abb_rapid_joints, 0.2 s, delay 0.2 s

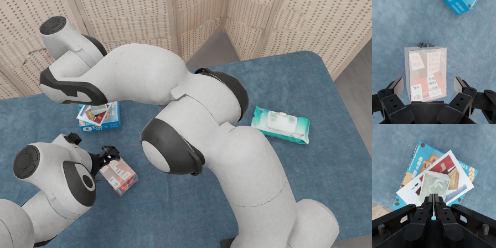R joints 27 42 11 -82 -9 123 152, 594 158 116, -1 -1 -100, -39 92 -1, 2. L joints -23 -21 0 -174 -49 165 -54, 323 131 120, 19 -29 -94, 50 -80 35, 82. Camera 9 -48 999, 42 -9 -90, -20 -98 0
T_ROB_R: MoveAbsJ [26.5,42.1,10.5,-82.3,-9.1,123.1,151.7], vmax, fine, tool0;
T_ROB_R: g_MoveTo 1.9;
T_ROB_L: MoveAbsJ [-22.6,-21.4,0.0,-174.4,-48.6,165.2,-53.8], vmax, fine, tool0;
T_ROB_L: g_MoveTo 81.7;

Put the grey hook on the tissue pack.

T_ROB_R: MoveAbsJ [26.3,42.6,10.8,-82.0,-9.1,123.7,152.0], vmax, fine, tool0;
T_ROB_R: g_MoveTo 0.4;
